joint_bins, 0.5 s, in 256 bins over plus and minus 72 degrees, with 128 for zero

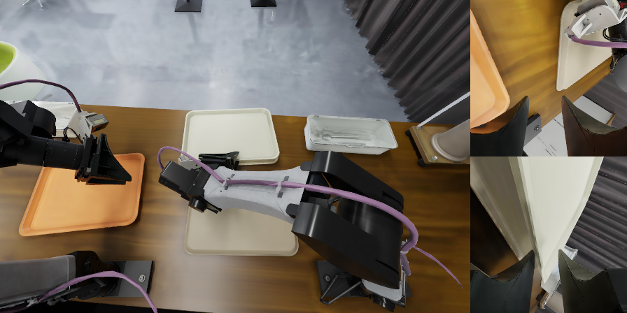R joints 65 128 84 -30 56 -30, 313 2 45, 82 -21 -53, 55 3 83, 25. L joints 20 89 59 -67 44 20, 222 277 115, 16 -69 -71, 0 -72 70, 35. Camera 56 2 552, 46 0 -89, 0 -100 0

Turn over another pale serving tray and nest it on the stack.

129 108 120 107 117 148 98 128 128 128 128 128 128 105
